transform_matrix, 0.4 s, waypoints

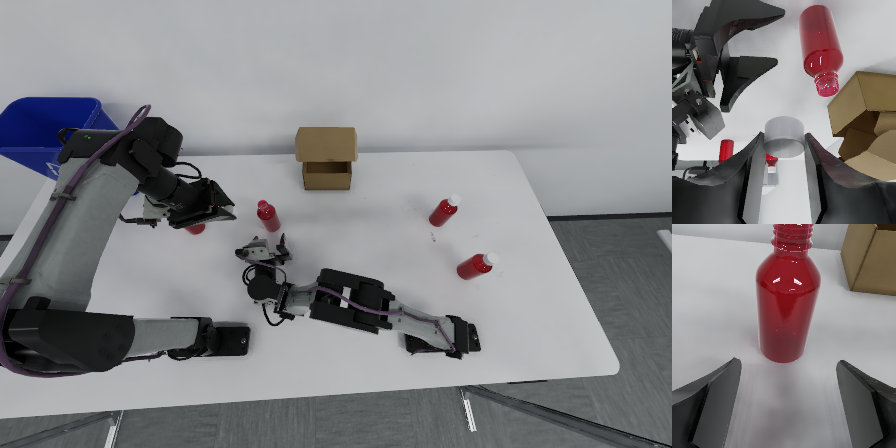R 281 179 58, 99 10 4, 9 -99 7, 79. L 277 238 231, 10 -19 -98, 97 23 5, 31. Camera -1 1 728, 44 -3 -90, -1 -100 3
right matrix: -0.046 0.092 0.995 0.281 0.064 -0.993 0.095 0.179 0.997 0.068 0.040 0.058; gripper: 0.079
left matrix: -0.217 0.971 0.100 0.277 0.954 0.233 -0.190 0.238 -0.208 0.054 -0.977 0.231; gripper: 0.031

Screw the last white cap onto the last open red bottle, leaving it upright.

right matrix: -0.068 0.082 0.994 0.285 0.008 -0.997 0.083 0.183 0.998 0.014 0.067 0.070; gripper: 0.080
left matrix: -0.218 0.971 0.101 0.277 0.954 0.234 -0.188 0.238 -0.206 0.055 -0.977 0.231; gripper: 0.024
